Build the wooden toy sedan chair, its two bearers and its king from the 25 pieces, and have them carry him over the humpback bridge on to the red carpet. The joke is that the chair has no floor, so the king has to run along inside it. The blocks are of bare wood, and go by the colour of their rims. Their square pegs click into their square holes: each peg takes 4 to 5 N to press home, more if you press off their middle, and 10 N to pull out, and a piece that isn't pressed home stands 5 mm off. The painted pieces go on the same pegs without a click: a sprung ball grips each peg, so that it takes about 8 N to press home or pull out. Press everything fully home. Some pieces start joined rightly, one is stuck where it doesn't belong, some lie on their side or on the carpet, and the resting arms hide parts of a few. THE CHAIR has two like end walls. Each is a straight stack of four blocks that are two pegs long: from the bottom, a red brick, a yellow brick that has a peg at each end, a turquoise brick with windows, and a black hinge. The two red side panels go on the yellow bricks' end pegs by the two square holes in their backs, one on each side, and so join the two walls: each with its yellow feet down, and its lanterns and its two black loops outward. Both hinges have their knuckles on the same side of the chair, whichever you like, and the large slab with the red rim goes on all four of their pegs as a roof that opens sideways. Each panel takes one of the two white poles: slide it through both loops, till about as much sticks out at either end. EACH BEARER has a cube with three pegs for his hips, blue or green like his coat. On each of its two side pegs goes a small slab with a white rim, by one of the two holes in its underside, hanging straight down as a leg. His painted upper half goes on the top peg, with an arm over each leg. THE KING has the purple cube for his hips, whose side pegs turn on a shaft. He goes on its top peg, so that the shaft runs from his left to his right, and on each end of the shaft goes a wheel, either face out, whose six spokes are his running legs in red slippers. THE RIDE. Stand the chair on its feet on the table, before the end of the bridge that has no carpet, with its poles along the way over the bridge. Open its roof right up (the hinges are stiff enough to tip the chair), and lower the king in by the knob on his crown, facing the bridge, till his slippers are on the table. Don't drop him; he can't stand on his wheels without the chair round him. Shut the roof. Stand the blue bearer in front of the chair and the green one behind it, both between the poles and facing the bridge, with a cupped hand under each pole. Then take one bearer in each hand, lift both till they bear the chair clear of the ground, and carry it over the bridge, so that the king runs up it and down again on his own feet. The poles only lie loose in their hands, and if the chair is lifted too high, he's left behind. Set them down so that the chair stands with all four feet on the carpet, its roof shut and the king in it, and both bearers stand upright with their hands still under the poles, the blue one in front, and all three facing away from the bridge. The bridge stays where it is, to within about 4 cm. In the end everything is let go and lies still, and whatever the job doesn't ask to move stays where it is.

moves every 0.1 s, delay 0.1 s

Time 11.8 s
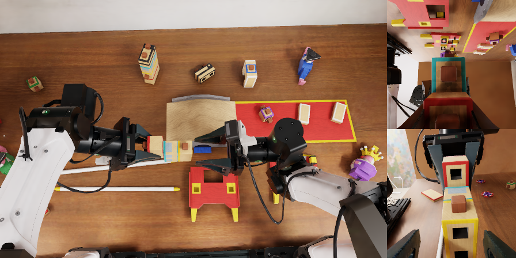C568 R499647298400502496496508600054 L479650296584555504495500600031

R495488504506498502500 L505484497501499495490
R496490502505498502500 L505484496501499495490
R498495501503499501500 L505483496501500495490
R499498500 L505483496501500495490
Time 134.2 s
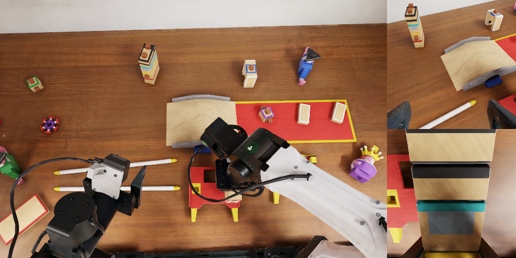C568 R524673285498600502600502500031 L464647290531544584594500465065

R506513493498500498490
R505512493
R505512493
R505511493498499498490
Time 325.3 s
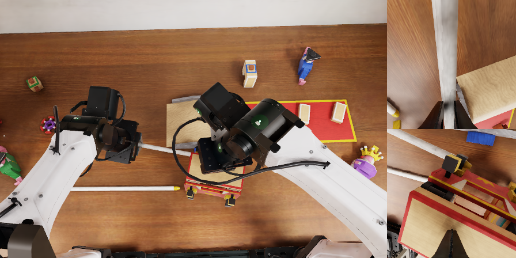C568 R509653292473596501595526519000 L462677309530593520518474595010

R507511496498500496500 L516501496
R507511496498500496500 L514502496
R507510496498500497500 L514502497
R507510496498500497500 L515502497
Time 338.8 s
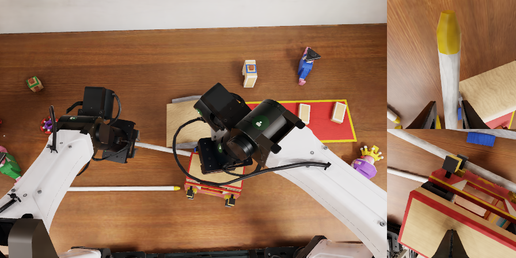C568 R509653292473596502595526519000 L459678309530593521519473594021

R507510496498500496500 L500499501500500500495
R506510496497500497500 L500499501501500501495
R507510496497500497500 L500499501501500500495
R507510496497500496500 L500499501500500500495
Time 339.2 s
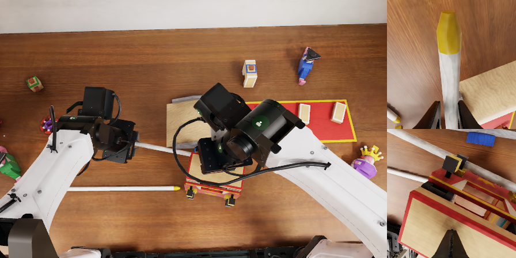C568 R509653292473596502595526519000 L459678309530593521519473595014

R507510496498500496500 L500499500500500500495
R507510496498500496500 L500499500500500501495
R507510496497500496500 L500499501500500501495
R507510496497500497500 L500499501500500500495
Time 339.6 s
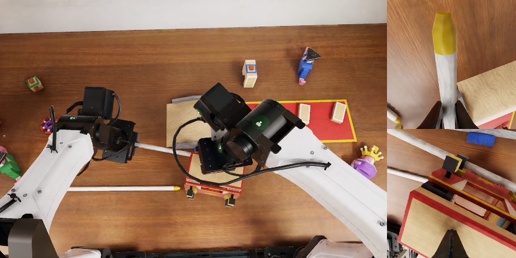C568 R509653292473596502595526519000 L459678309530593520519473594011

R507510496497500497500 L500499501501500500509
R507510496497500496500
R507510496498500496500
R507510496498500496500
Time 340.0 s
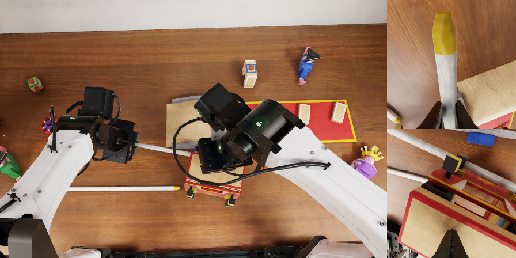C568 R509653292473596502595526519000 L459678309530593521519473594011

R507510496497500497500
R507510496497500496500
R507510496497500496500
R507510496498500496500
R507510496498500497500
R507510496497500496500
R507510496497500496500
R507510496497500497500
R506510496497500497500
R507510496497500496500 L505500499
R507510496498500496500 L511500498
R507510496498500496500 L519500497
R507510496497500496500 L526500496
R507510496497500496500 L530500495
R506510496497500497500 L529500495
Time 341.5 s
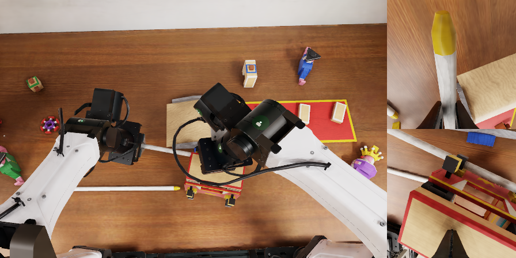C568 R509653292473596502595526519000 L464678308530593521519473594011

R506510496498500497500 L529500495
R507510496498500496500 L529500495499497501500
R507510496497500496500 L529500495499497501500
R507510496497500496500 L527500496499497501500
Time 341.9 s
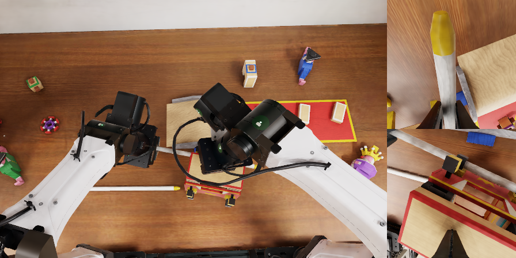C568 R509653292473596502595527519000 L474678306530593520520473594012

R507510496498500497500 L520500497
R507510496498500496500 L518500498
R507510496497500496500 L519500498
R507510496497500496500 L521499497
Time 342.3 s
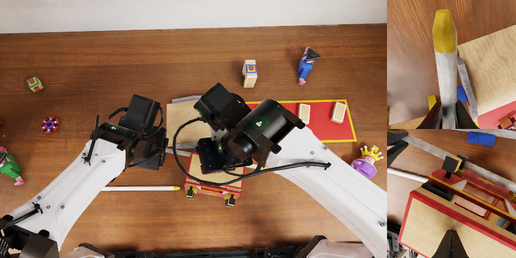C568 R509653292473596502595527519000 L478678306528594522518473594012

R507510496498500496500 L521499498
R507510496498500496500 L520499498
R507510496498500496500 L521499498498501498500
R507510496497500496500 L519500499498501498500
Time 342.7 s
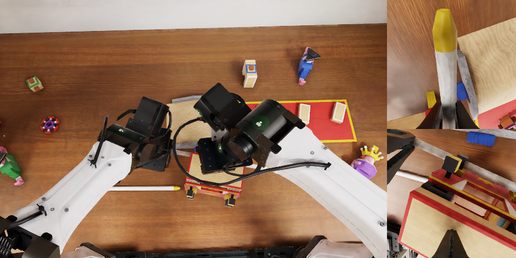C568 R509653292473596502595527519000 L481678305527594523518472594012

R507510496498500496500 L519500499498501497500
R506510496498500496500 L519500499498501497500
R507510496498500496500 L520500499498501497500
R507510496498500496500 L519500499498501497500
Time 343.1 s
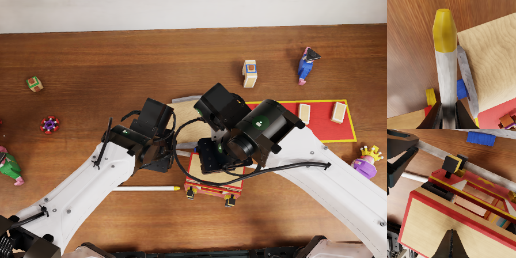C568 R509653292473596502595527519000 L483678304526594523518472594012

R507510496497500496500 L517500499497501497500
R507510496498500496500 L516500499497501497500
R507510496498500496500 L515500500497502497500
R507510496497500496500 L515500500497502497500
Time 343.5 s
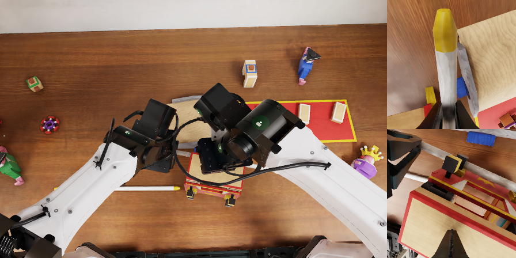C568 R509653292473596502595527519000 L484678304527594523517472594012

R507510496497500496500 L515500500498502497500
R506510496498500496500 L514500500498502497500
R506510496498500497500 L514500500498502497500
R507510496498500496500 L514500500498502497500
R507510496497500496500 L514500500498502497500
R507510496497500496500 L514500500498502497500
R507510496498500496500 L514500500498502497500
R507510496498500496500 L512500500498501498500
R507510496497500496500 L508500500
R507510496497500496500 L505499500
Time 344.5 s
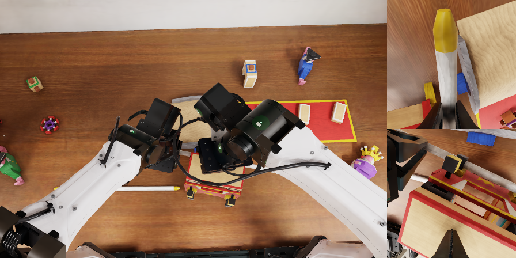C568 R509653292473596502595527519000 L486678304528594522519472594012

R507510496498500496500 L503499500
R506510496498500497500 L503500500
R506510496498500496500 L503500500
R507510496497500496500 L503499500
R507510496497500496500 L503500500
R506510496498500496500 L503500501
R506510496498500497500 L503499501
R507510496497500496500 L503499501
R507510496497500496500 L503499501
R506510496498500496500 L502499501
R506510496498500496500 L500499501499500499520
R507510496497500496500 L498500501499500499520
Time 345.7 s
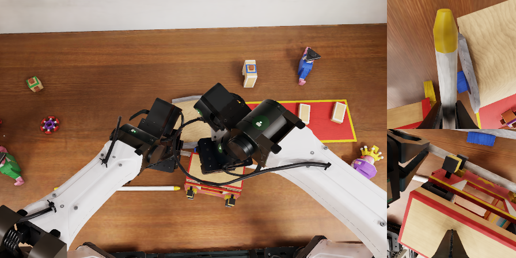C568 R509653292473596502595527519000 L487678304529593521519473595016

R507510496497500496500 L496499503500499500511
R506510496498500497500 L494498504
R506510496498500497500 L493499505502498502500
R507510496497500496500 L492499505502498502500
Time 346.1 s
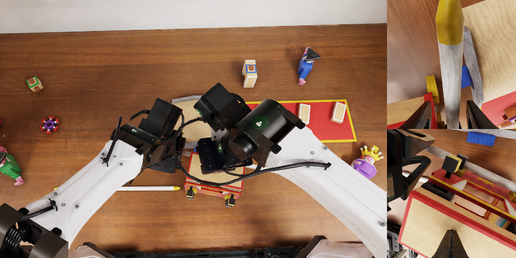C568 R509653292473596502595527519000 L488678303532593519519475595030

R507510496497500496500 L492499505502498503500
R506510496498500496500 L492499505502498503500
R506510496498500497500 L492499506502498503500
R507510496497500496500 L492499506502498503500
R507510496497500496500 L492499506502498503500
R506510496498500496500 L492499506502498503500
R506510496498500496500 L492499506502498503500
R507510496498500496500 L493499505502498503500
R507510496497500496500 L494498505502499502500
R507510496497500496500 L495498504
R506510496498500497500 L496498504
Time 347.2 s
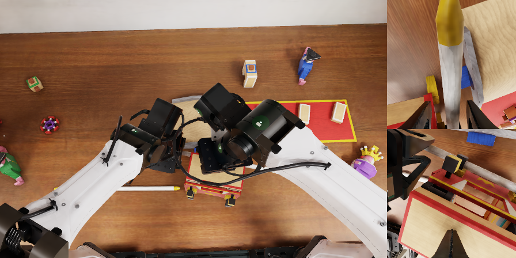C568 R509653292473596502595527519000 L488678303531593519519474595030

R506510496498500497500 L496498504
R507510496497500496500 L496498504
R507510496497500496500 L496498504
R506510496498500497500 L496498504
R506510496498500497500 L496498504
R507510496497500496500 L497498503
R507510496497500496500 L498498502
R507510496498500497500
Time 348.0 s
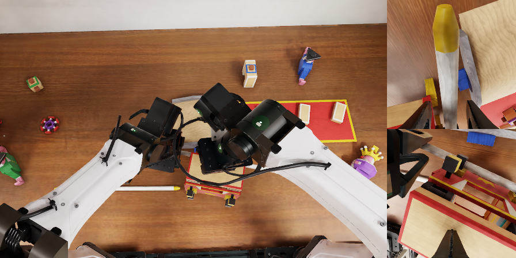C568 R509653292473596502595527519000 L487678304530593520519474595030

R506510496498500497500
R503505498499500498500 L499497500
R500499500500500500500 L499496500
R500496500 L498493500
R500492500 L498489500
R500486500 L497485499
